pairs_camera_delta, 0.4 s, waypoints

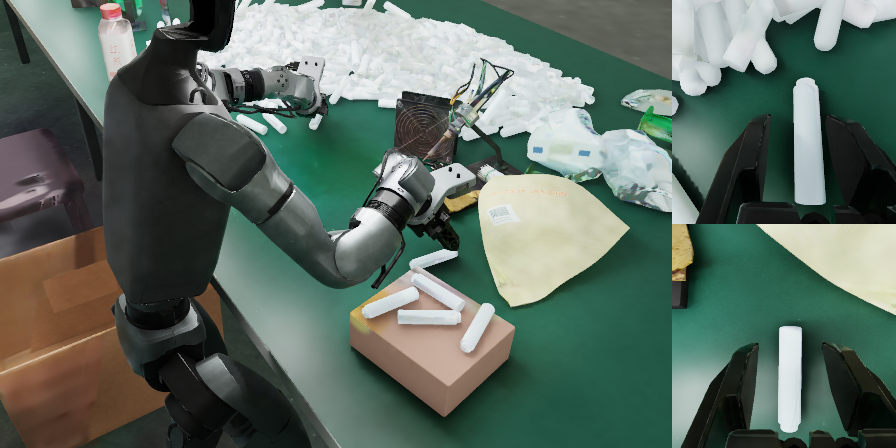R 170 23 1030, 50 50 70, 45 55 -71, 41. L -45 -244 1404, 16 5 99, 97 15 -17, 34. Camera 693, 0 -79 -61

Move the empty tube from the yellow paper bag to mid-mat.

R: position x=+0 y=+0 z=+0 rotation rx=-0.1 ry=+0.0 rz=+0.1 grip=+1 | L: position x=+1 y=-22 z=-19 rotation rx=-0.8 ry=+0.0 rz=-0.7 grip=+1
